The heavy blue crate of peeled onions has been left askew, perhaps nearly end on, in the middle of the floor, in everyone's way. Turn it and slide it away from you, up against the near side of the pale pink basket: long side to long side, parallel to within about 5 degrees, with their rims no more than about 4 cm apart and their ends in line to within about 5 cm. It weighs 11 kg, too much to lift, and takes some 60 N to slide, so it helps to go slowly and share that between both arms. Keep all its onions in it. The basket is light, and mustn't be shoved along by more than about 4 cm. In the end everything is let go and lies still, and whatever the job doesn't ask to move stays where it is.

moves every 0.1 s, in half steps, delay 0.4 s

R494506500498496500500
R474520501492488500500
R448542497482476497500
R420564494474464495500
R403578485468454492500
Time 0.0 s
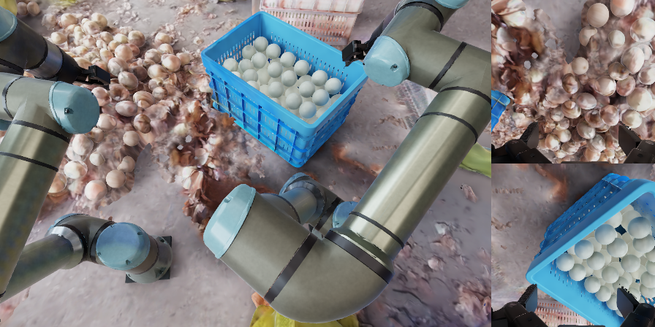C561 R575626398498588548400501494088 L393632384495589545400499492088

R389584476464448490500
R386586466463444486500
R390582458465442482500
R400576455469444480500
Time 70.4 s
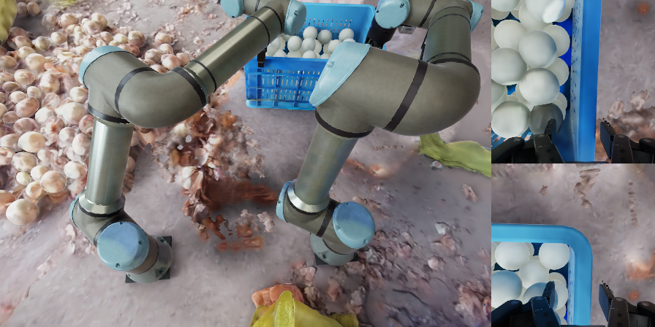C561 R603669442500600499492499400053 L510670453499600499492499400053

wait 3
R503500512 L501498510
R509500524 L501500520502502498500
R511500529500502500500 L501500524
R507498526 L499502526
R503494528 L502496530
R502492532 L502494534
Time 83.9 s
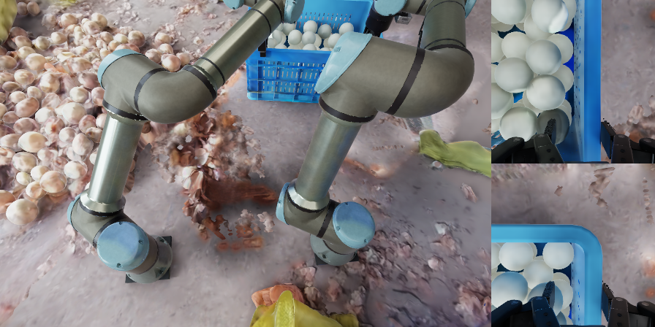C561 R604670454500600499488499401053 L513670465504600500488500401053

hold
R507500510 L500500504504498500500
R513500521502498500500 L502500508508496500500
R513500523 L500500508508496500500
R507498522 L501496516
R505494526 L501494524
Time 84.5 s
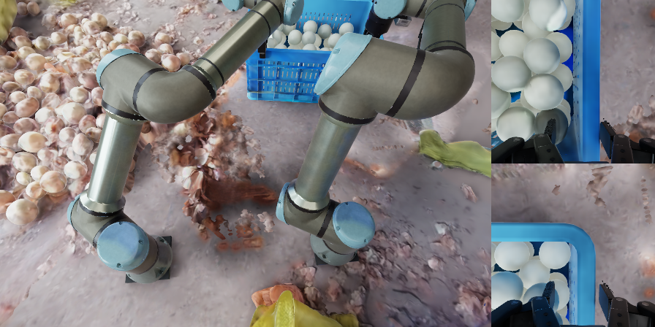C561 R604670454499600499488499401053 L513671465504600500488501401053

R502492532 L502492532
R502490540 L502494540
R500500500 L500500500500500500500
R500500500 L500500500
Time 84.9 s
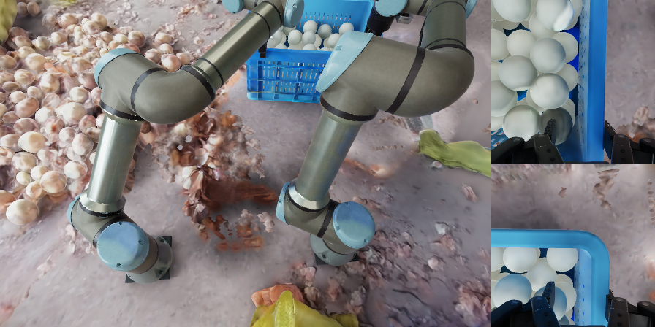C561 R606670457499600499489499401054 L513670467504600503490504401053

R496508466 L493508472
R496514466 L493516476
R501500488 L500500494
R498502492
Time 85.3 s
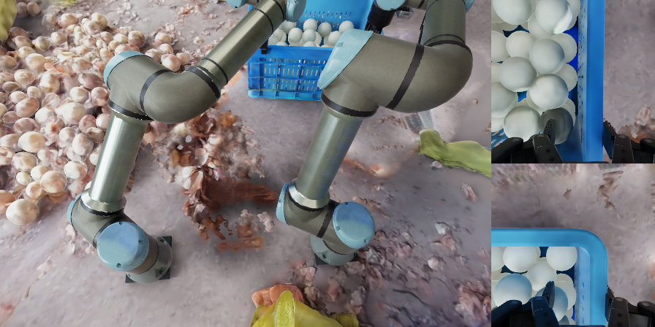C561 R606668460500600499489499401053 L514669469504600503489503401053

hold
hold
hold
hold
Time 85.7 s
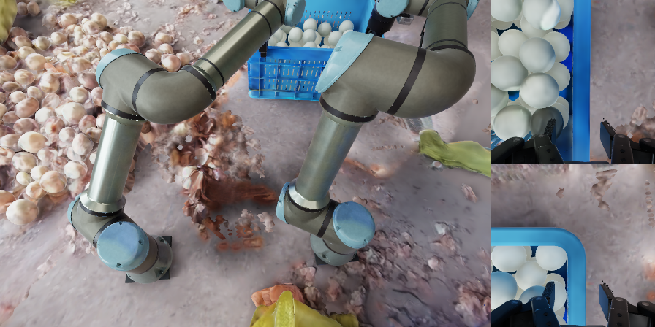C561 R606670455499600500489500401053 L513670466504600503489503401053

R501500512 L500500506502498496500
R505500524498498500500 L501500514506498494500
R506500534 L501500520506496492500
R505502528 L501498518506498494500
R503498528 L501496522
R503496528 L501494526
R502492532 L500490534
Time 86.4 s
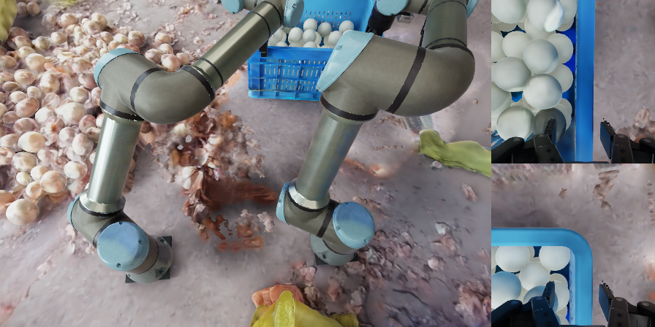C561 R606670458499600499490499401053 L514670467506600505490506401053

R500488540 L498492538
R500500500 L500500500500500500500
R500500500500500500500 L500500500
R500504500 L499498484
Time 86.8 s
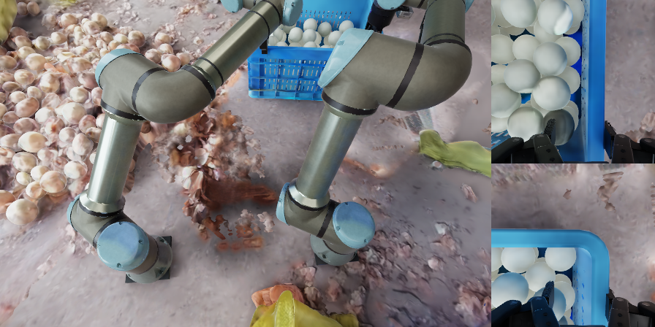C561 R607669461499600498490498401054 L515669470508599506491507401054

L501506486
R498506492
hold
hold
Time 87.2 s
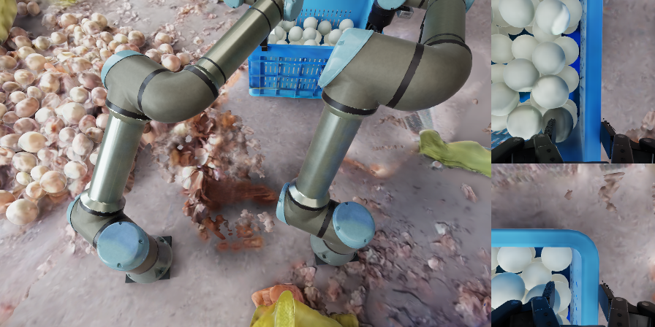C561 R608669462500600498490498401053 L514669471508600506490507401053

R502498506502498500500 L502502508504498496500
R503500514506498498500 L501504516506498494500
R503496524 L501502524506498494500
R502496530 L498494530
R500492532 L502492532
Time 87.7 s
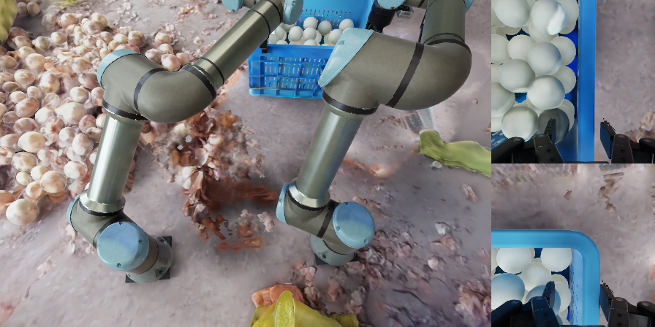C561 R608669462500600498490498401053 L515669470508599506491507401053

R500490538 L502492538
R500500500 L500500500500500500500
R500500500500500500500 L500500500
R500502506 L501494482
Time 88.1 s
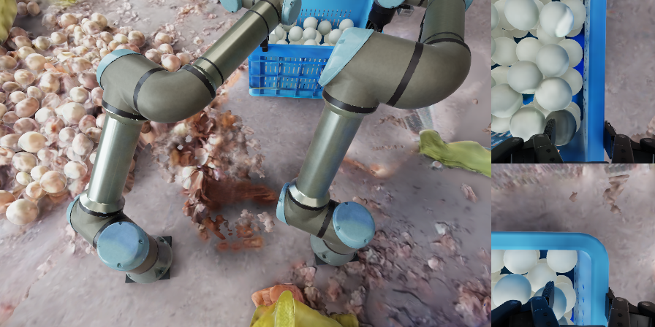C561 R609669464500600499491499400054 L515669473511599509491509401053

R496508496 L499506484
L500500492
hold
hold
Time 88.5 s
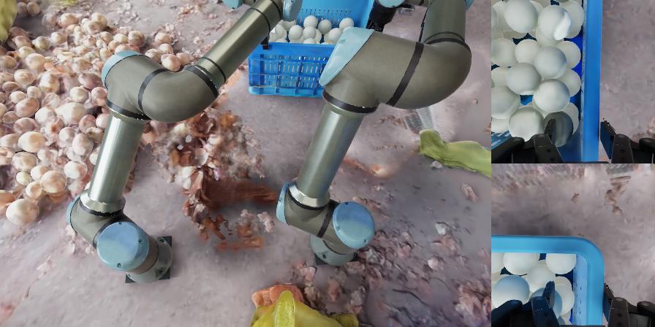C561 R609669464500600500491500400053 L516668474510599508491509401053

hold
R498490498500500500535 L500488500500500500535
R500478496500500500535 L498478498500500500535
R500466496500500500534 L498468496500500500533
R500462496500500500521 L498470496500500500521
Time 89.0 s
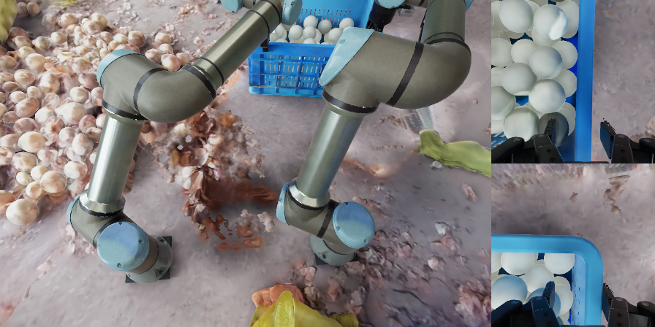C561 R609669464500600499491499400053 L516668472511599508491509401053

R500464496500500500509 L500464496500500500508
R500464494 L500464496
R502464496 L500468496
R502464494 L500472496
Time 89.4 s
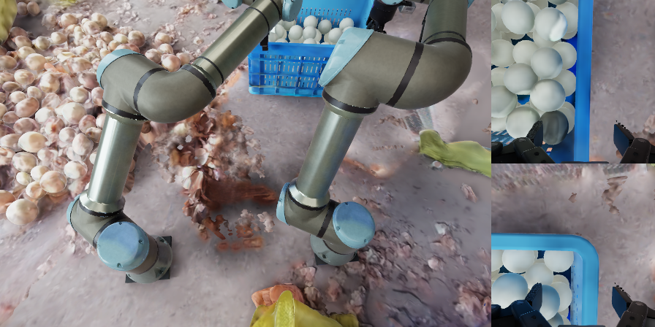C561 R608666464500600499491499400084 L515665472510599508491509401084

R502464496 L500472496
R500464494 L500472496
R500462496 L500474496
R500464494 L500472496
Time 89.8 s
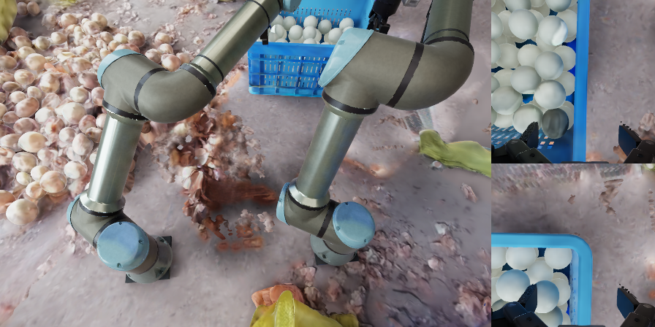C561 R608660463500600499491499400088 L515658471511599509491509401088

R502476496 L502484498
R502488498 L502496500
R502496500 L502506500
L500504500
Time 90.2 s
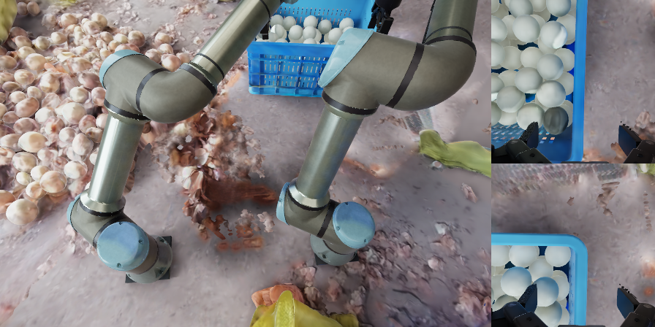C561 R608654462500600499491499400088 L515652470511599509491509401088

hold
hold
hold
hold
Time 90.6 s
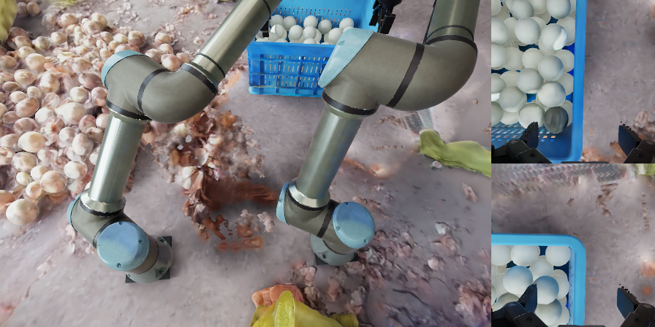C561 R608652462500600499491499400088 L515651470511599508491509401088

hold
hold
hold
hold
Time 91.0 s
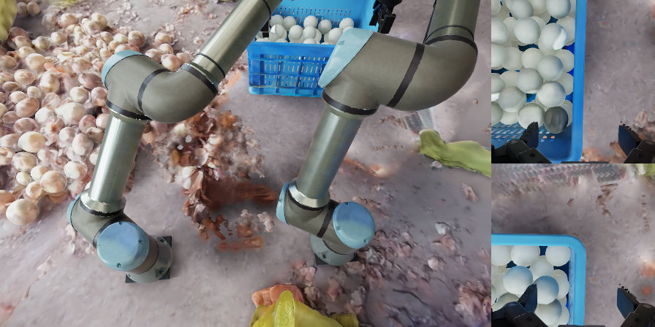C561 R608652462500600499491499400088 L515651470510599508491509401088

hold
hold
hold
hold
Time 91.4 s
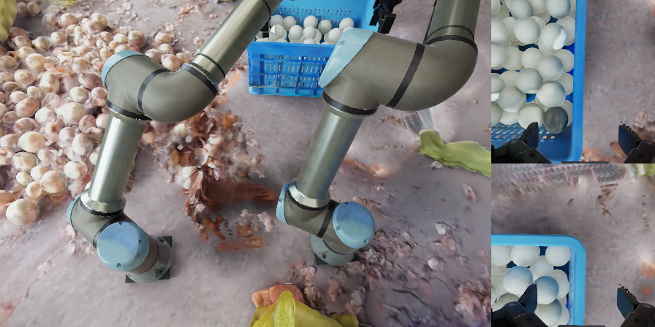C561 R608652462500600499491499400088 L515651470510599508491509401088

hold
hold
